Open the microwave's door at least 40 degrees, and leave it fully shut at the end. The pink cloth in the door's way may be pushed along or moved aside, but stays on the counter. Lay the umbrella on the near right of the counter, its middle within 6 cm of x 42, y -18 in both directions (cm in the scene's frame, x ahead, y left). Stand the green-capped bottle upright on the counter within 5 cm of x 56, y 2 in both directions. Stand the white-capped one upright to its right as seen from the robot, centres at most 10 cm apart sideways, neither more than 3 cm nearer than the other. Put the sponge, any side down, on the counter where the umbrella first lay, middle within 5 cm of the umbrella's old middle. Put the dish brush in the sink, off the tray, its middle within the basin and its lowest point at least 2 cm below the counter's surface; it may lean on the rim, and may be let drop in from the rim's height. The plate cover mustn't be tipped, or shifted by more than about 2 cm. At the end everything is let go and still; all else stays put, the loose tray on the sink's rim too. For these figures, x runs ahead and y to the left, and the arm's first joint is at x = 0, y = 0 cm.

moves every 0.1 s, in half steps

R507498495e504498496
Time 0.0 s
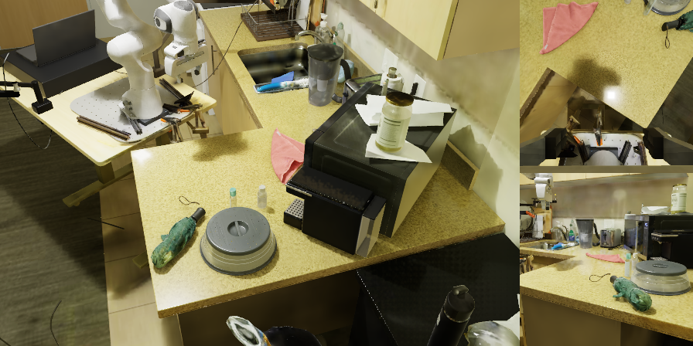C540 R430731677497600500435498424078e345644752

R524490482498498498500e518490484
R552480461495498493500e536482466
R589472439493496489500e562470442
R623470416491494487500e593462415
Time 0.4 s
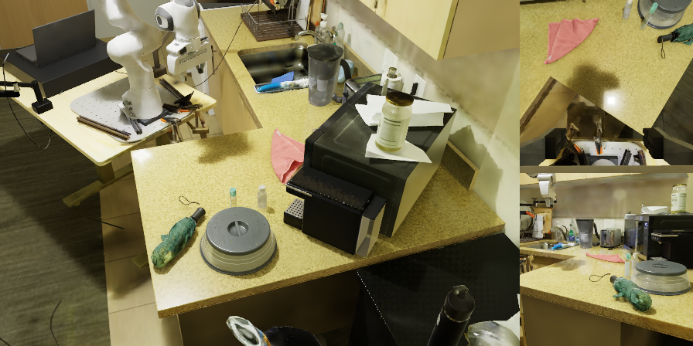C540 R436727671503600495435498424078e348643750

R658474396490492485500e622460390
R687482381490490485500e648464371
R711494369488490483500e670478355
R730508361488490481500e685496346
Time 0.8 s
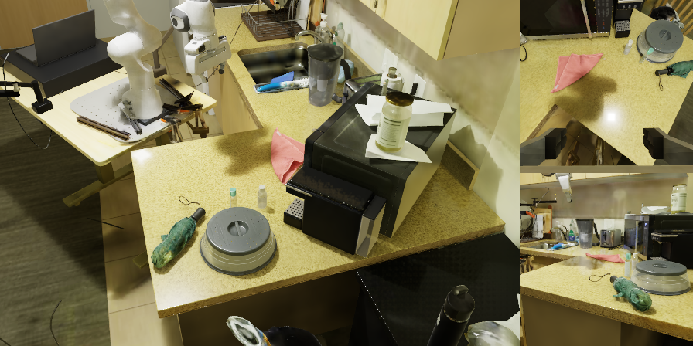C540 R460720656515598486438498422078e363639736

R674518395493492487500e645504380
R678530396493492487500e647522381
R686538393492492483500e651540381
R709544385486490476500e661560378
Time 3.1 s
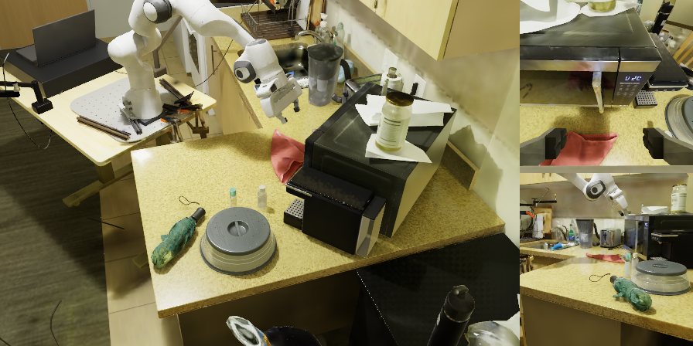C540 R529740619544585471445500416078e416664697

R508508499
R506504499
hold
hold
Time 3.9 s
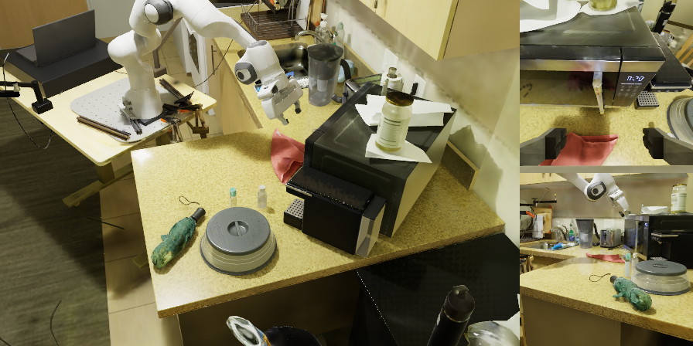C540 R530741619544585471445500416078e417665696

hold
hold
R525510495500502500466
R552524487500502500466
R573536479500504500481
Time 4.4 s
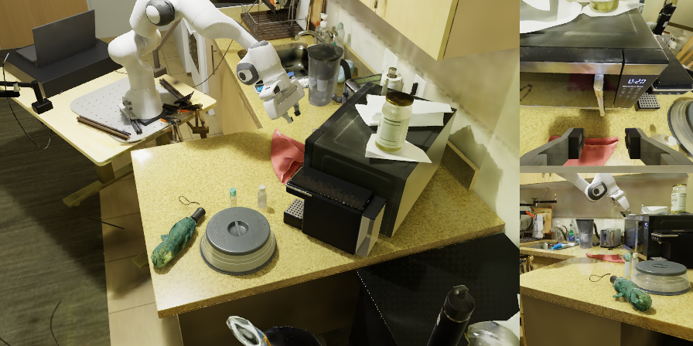C540 R533741618545584470446499416039e419667696

R581546474
R567540475504506500507
R557536472504508500500
R545530471504508500500
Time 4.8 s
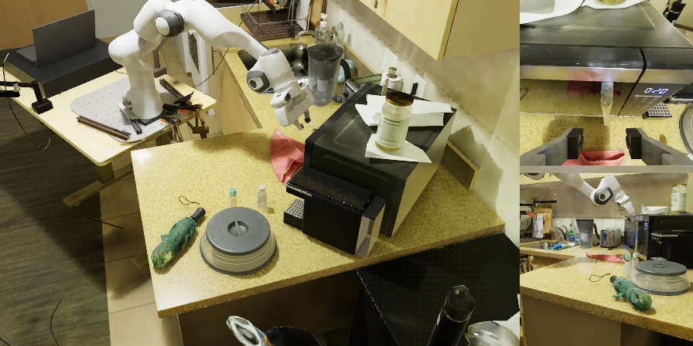C540 R542747616545584471446499416043e426677693

R537524470502508500500
R533520473502508502500
R527518477504508502500
R520512482504508502500
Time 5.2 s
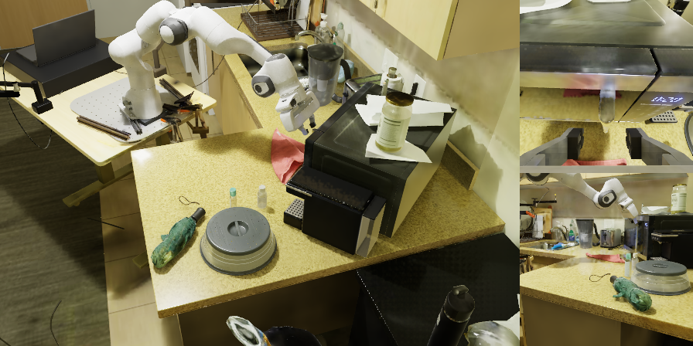C540 R546751613545584470446499416043e429683692

R516510484504508500500
R514510483502508500500
R514512483504506500500
R514514483504506502500
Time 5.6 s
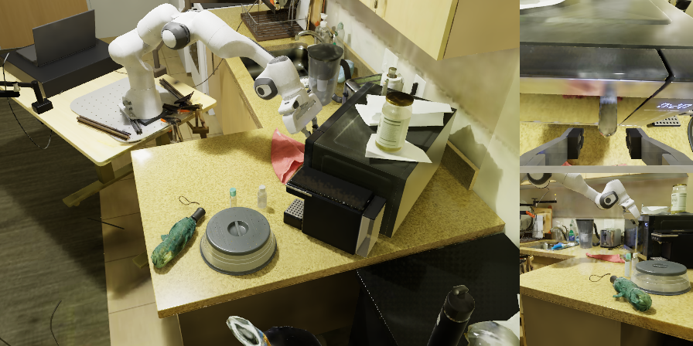C540 R548752612545584470446499416043e431687691

R512512485504508502500
R507506489504508500500
R503502490504508500500
R499500492504508500500
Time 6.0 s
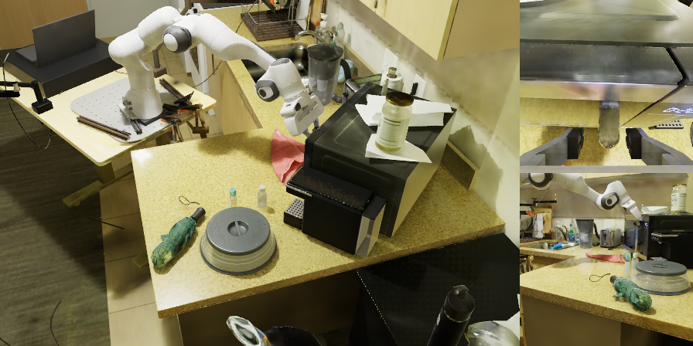C540 R550753611545584470446499416043e432690690

R497500492504508502500
R497500494504508502500
R497500494504508502500
R497500494504508502500
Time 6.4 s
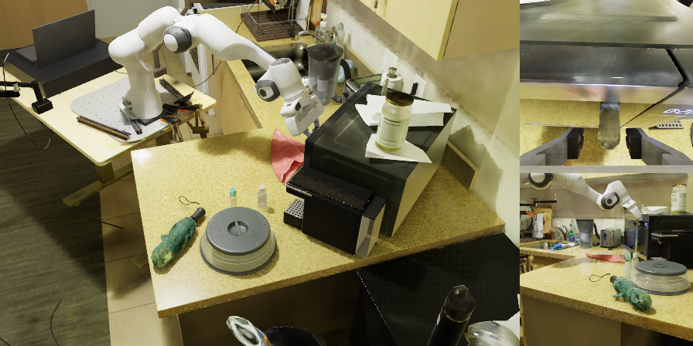C540 R550753611545584470446499416043e432690690

R497500494504508502500
R495500493504508500500
R495500491504508500500
R495500491504508500500
R495500491504508500500
R495500491504508500500
R495500491504508500500
R495502493502506502500
R497502494
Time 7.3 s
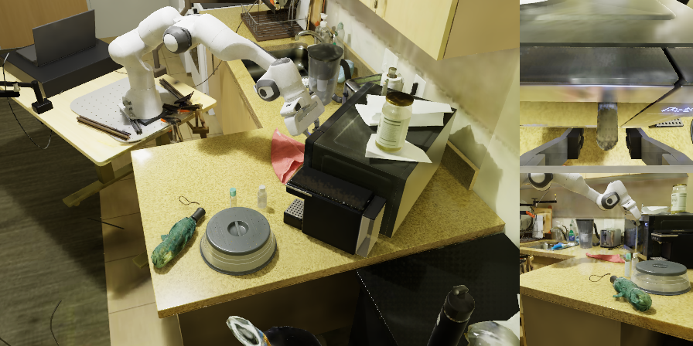C540 R550753611544585470444500417043e432691690

R496500496
R498500496
hold
hold
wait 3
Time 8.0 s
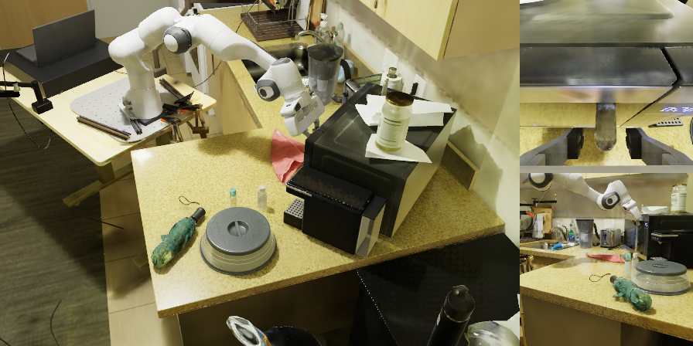C540 R550753611544585470444500417043e432691690

hold
R498500498500500500460
R498500500500500500460
R498500500500500500472
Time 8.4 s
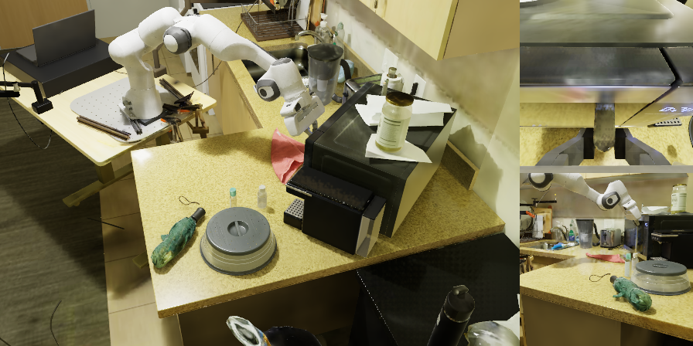C540 R550753610544585470444500417017e432691690

R500500500
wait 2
R500500500500500500514
R500500500500500500483
R500500500500500500483
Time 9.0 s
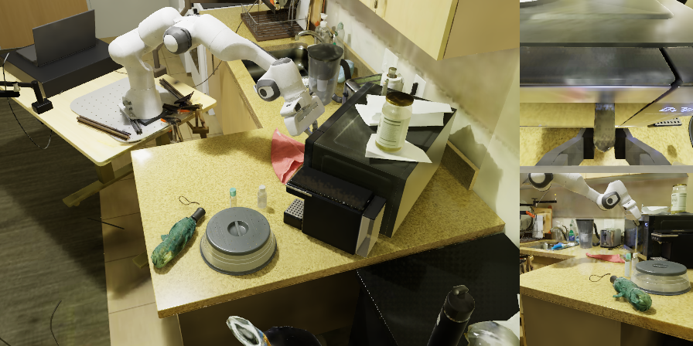C540 R550753610544585470444500417017e432691690

R500500500500500500483
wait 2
R478500520500508500490
R456500540500518500490
R435500560500526500490
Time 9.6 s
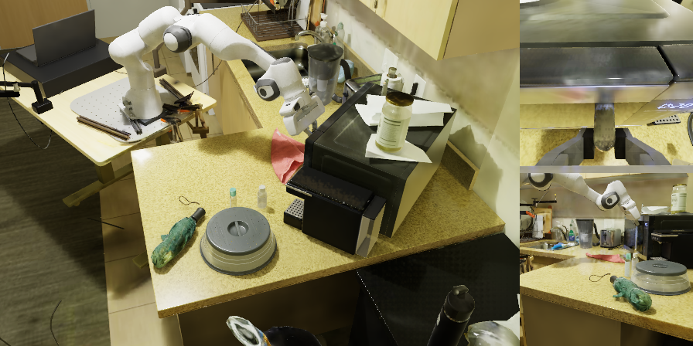C540 R549753611543584468440500420017e432689691

R417502580500530502490
R408502595502532502490
R403502605504532500490
R404502613504532500490
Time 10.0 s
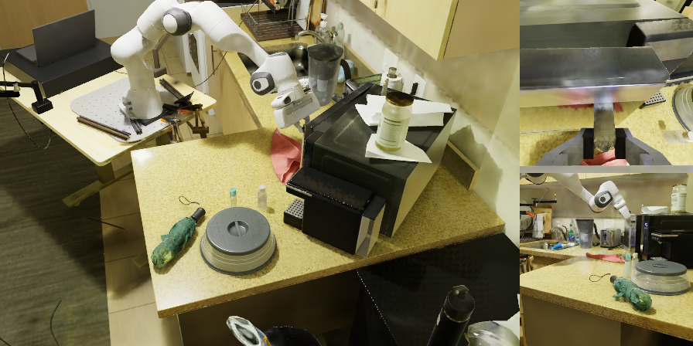C540 R541753619536584460428498430018e430678701

R405502617504530498490
R411502621504530498490
R417502624504530496490
R423502627504530496490
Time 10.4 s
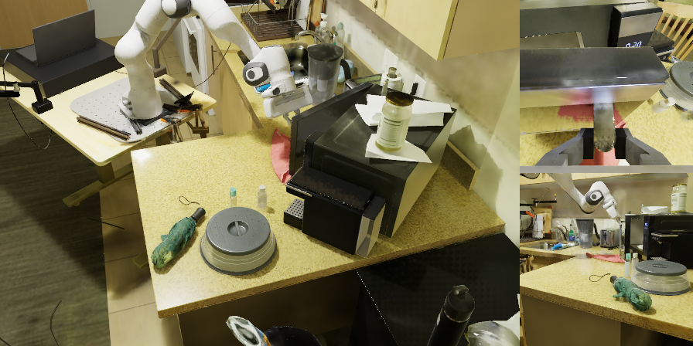C540 R531753631528584454418497444018e428668713

R428502627504528496490
R434502628505528494490
R440502631507528495490
R446502633507528495490
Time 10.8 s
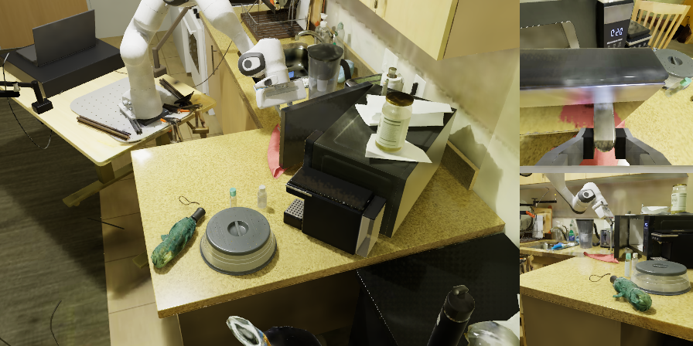C540 R524753644521583449410497457018e425662725

R450502634509530495490
R463502607509520495490
R470502599509518495490
R475502590507514495490
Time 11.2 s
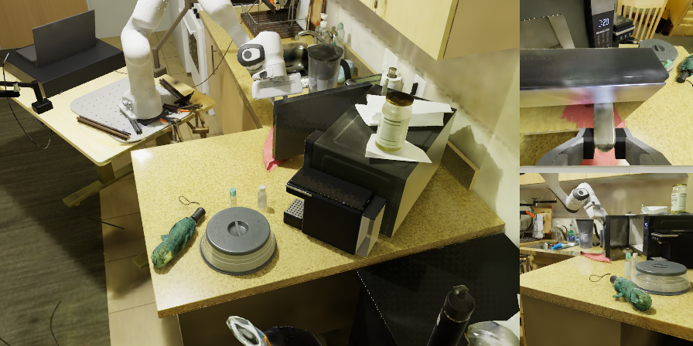C540 R520753657515584447405497469018e422659734

R477502588506514497490
R482502573506510497490
R485502567506508497490
R488502561504506496490
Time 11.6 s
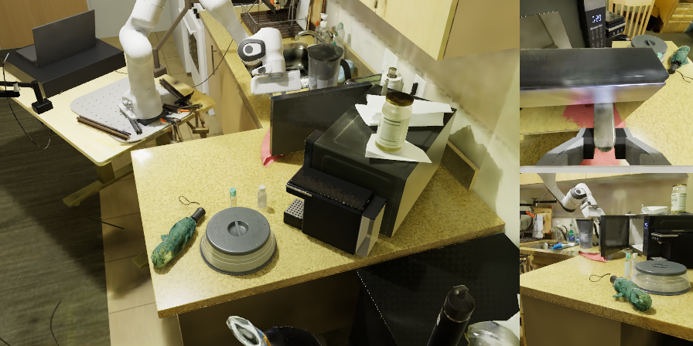C540 R518753663511584446403497477018e420658738

R488502559504506496490
R490502555504504496490
R491502551507504495490
R491502549507502495490
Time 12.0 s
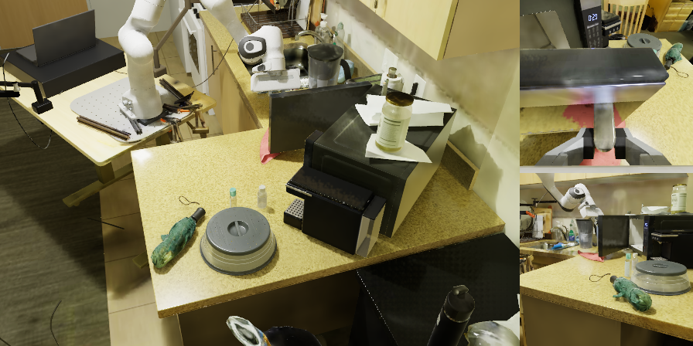C540 R517753668508584446402497481018e419657741

R493502550507502495490
R493502550506502497490
R493502544506502497490
R494502538504500496490
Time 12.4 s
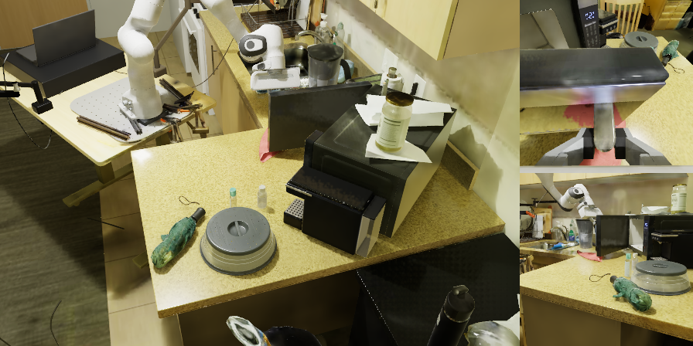C540 R517753670507584446401498484018e419657742

R495502532504498496490
R495502528504496496490
R495502526504496496490
R495502526504496496490
R495502526504496496490
R495502526504496496490
R495502526504496496490
R498502496504486496490
R503502468504478496490
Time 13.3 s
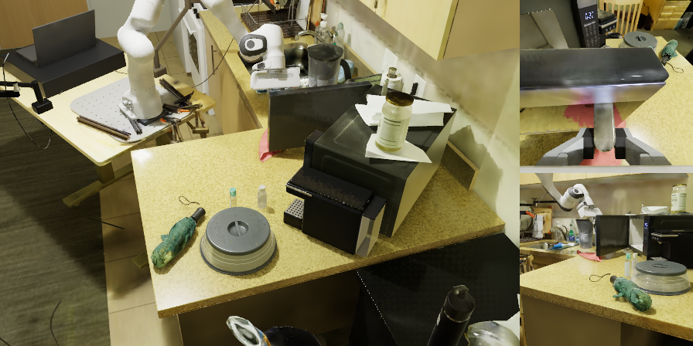C540 R517753670507584446401498484018e419657741

R508502441506470497490
R514502421506464497490
R519502412506462499490
R521502412504462498490
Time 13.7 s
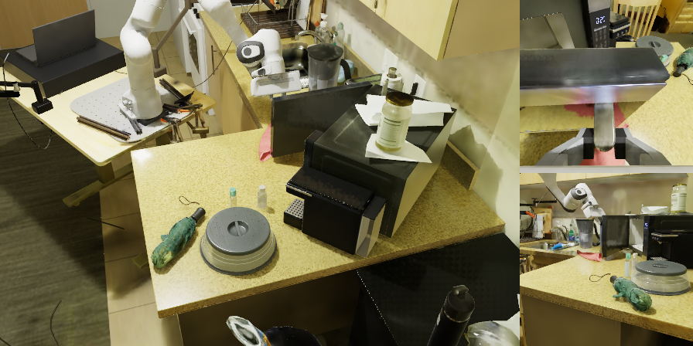C540 R519753659515584448405499470017e421658734

R525502412504462498490
R527502412504464498490
R531502415504464500490
R535502413504464500490
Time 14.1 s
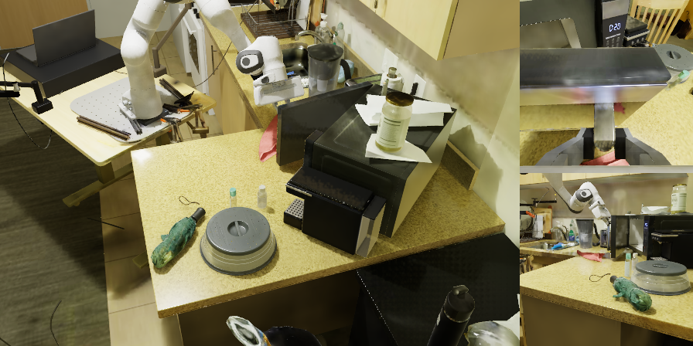C540 R523753646523584451410499455017e424661724

R539502414504464500490
R543502414502464498490
R547502414502464498490
R551502415500464498490
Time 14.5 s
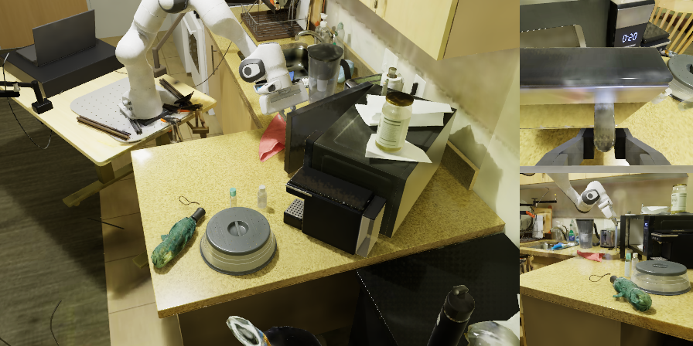C540 R530753634529585456418499442017e426666713

R555502415500464498490
R559502418500464498490
R563502420502464498490
R562502424502466498490
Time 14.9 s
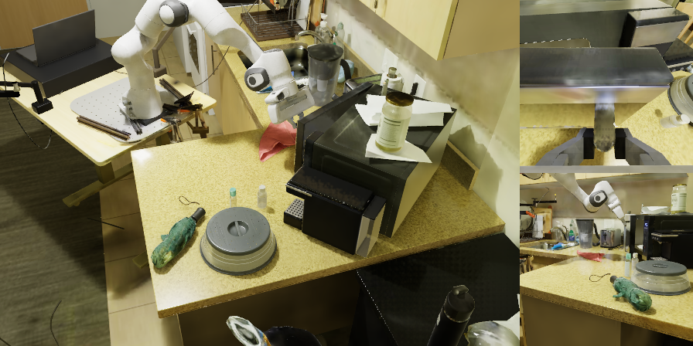C540 R537753623536585461428499430017e428673702

R550502443502474498490
R545502450502476498490
R541502458502478498490
R538502462502480498490
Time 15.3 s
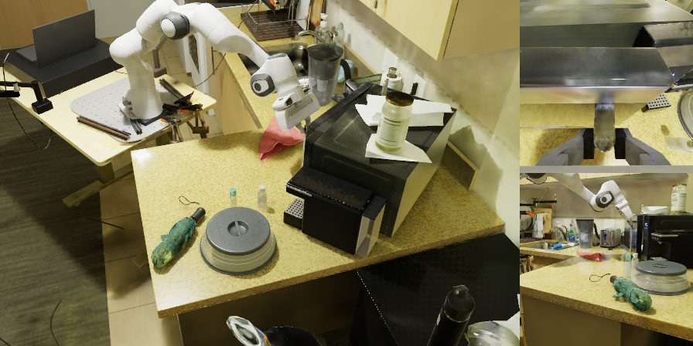C540 R544753616540585465435499424017e430681695

R534502467502482498490
R529502473502484498490
R524502478502486498490
R522500480502486498490
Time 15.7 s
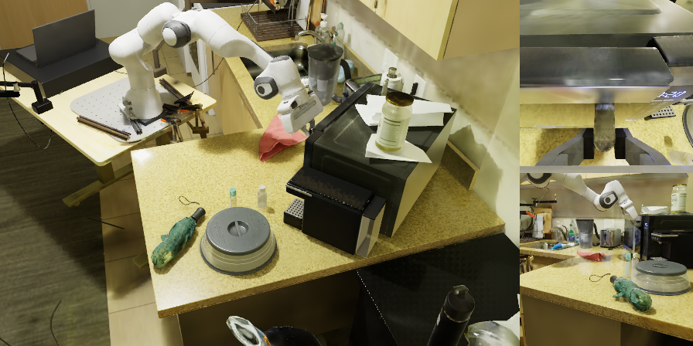C540 R547753613541585467439499420017e431687692

R520500482502488498490
R520502482502488498490
R520500484502488498490
R515500488502488498490
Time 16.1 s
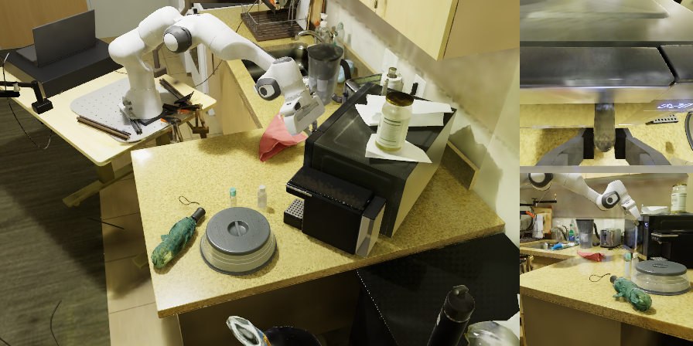C540 R550753611542585468442498419017e432690690

R511500491502490496490
R509500495502492496490
R509500493500492496490
R509500493500492496490
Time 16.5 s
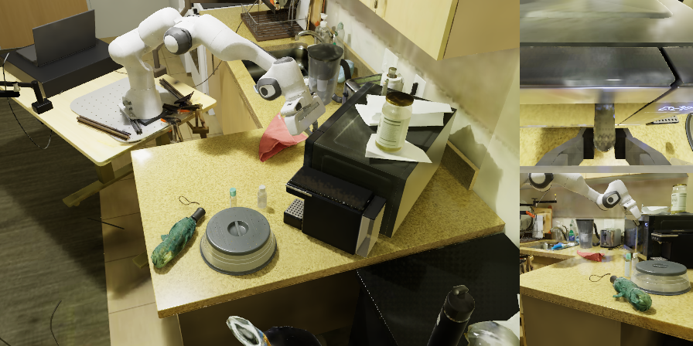C540 R550753610541586469442499419017e432692690

R509500493501492494490
R509500493501492494490
R509500493501492494490
R509500493501492494490
R509500493501492494490
R509500493501492494529
R509500493501492494529
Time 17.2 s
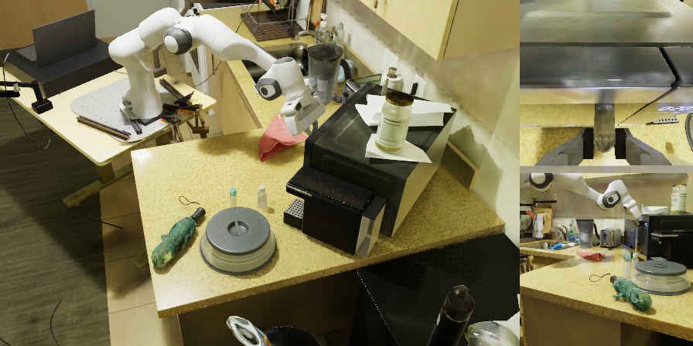C540 R550753610541586469442498418029e432692689

R509500493501492494528
R506502497501492494506
R506502501500494496500
R506500505
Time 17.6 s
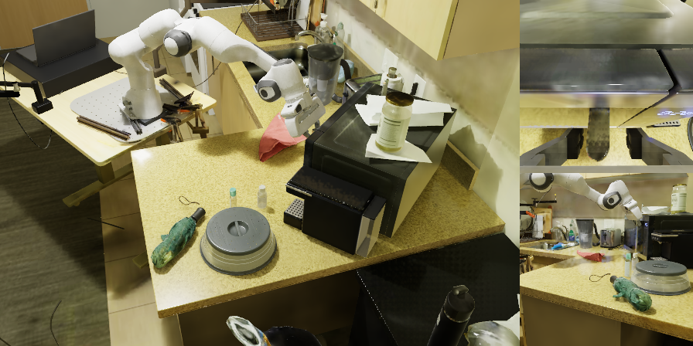C540 R550754609543585470443499418043e432693689

R505498507
R505496507
R503496506
R503498506
R503498506
R503498506
R503498506
R503498506
R503498506
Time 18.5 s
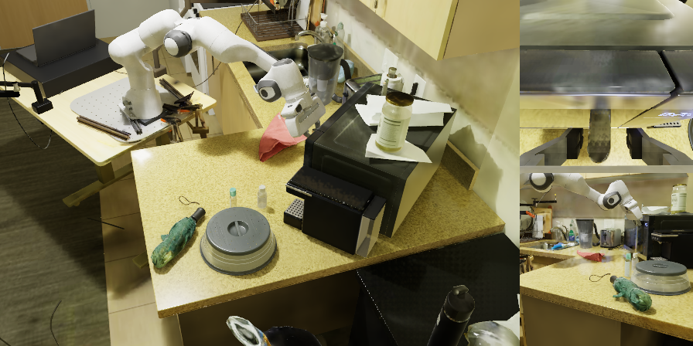C540 R550753609543585470444500417044e432693689

R503498506
R502500504
hold
hold
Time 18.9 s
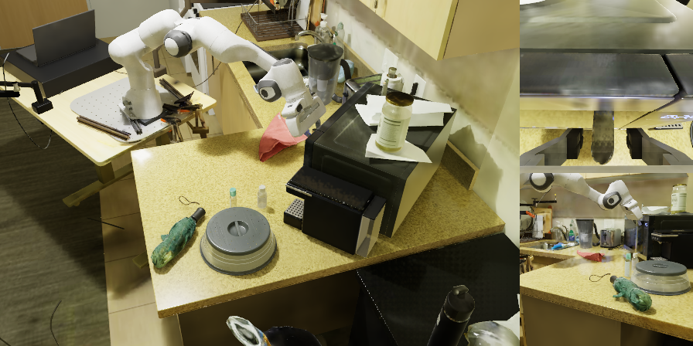C540 R551753609544585471445500417044e432693689

R498502502
hold
R498502502
R498502502
R498502502
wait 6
R498498502
R498496502
R498498502
R498496502
R474490517
R450482533
R422480538
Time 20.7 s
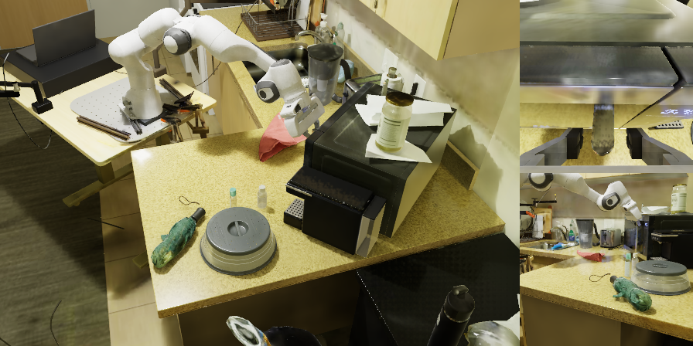C540 R549754610545584470445500417044e431690689

R399476540504504504500
R387486518505508507500
R382496498507510509500
R384510478507512509500
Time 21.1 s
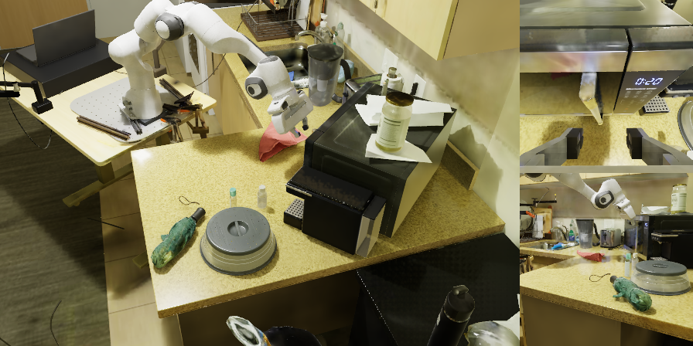C540 R537753612543585470442500419044e425678691

R391518467507514509500
R397522461507514507500
R406522460505512507500
R412520459505512507500
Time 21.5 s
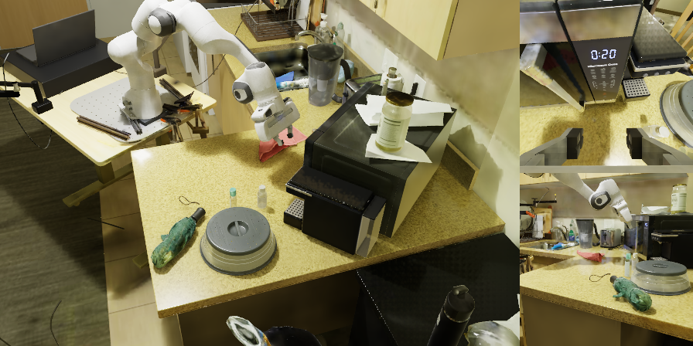C540 R522757604538588470436501423044e420674689

R414520459505512507500
R416518457506512505500
R416518457506512505500
R416518455506514505500
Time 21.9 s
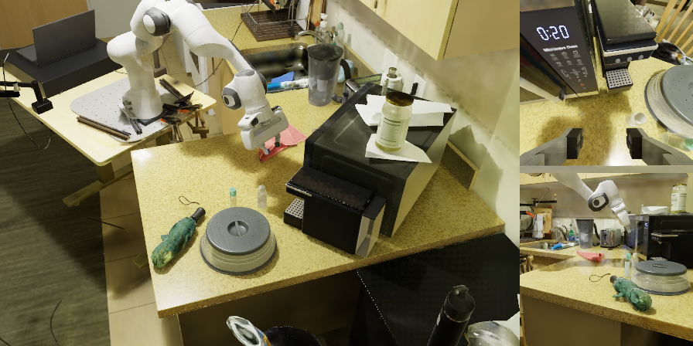C540 R510761597533589469431501428044e417673687

R416518455506514505500
R418518455505512507500
R418518457505512507500
R420518458507512507500
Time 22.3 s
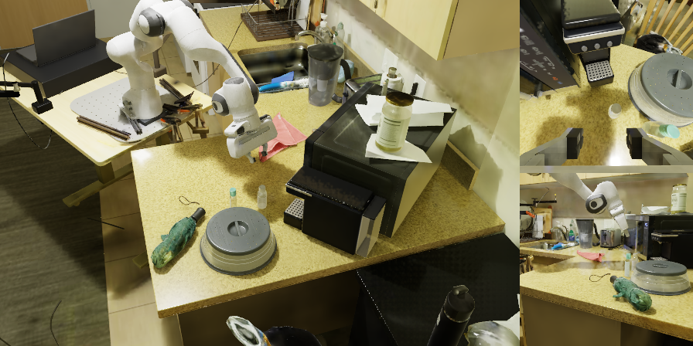C540 R498765589528591469426500433044e414673684

R420520458508512505500
R420520456507512507500
R424520458507512507500
R445516470507508507500
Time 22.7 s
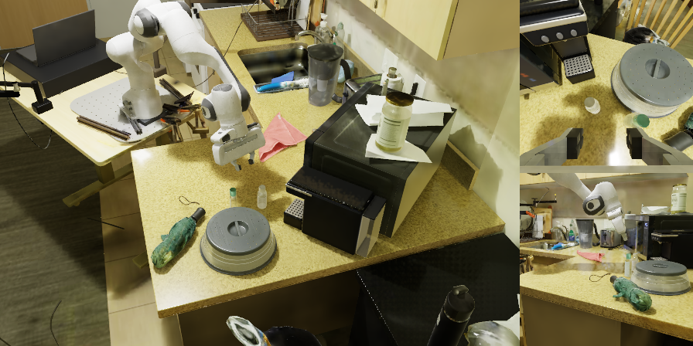C540 R486768582525592469421500438044e411673681

R456516475508508505500
R464516478508506505500
R466516478508506505500
R468516479506504505500
